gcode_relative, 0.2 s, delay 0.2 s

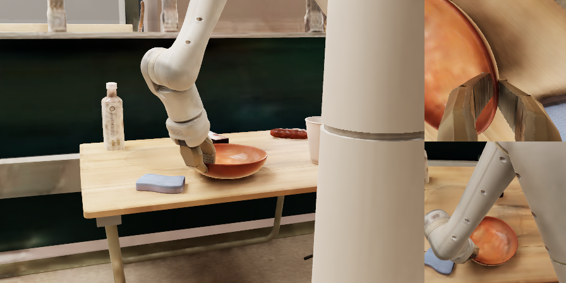R 460 110 36, 26 -34 -90, -55 72 -43, 49. Camera -490 403 345, 92 -30 -24, -31 -95 0

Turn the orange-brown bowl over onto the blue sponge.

G91 G1 X-0.4 Y0.0 Z0.3 A0.0 B0.0 C0.0 S48.4
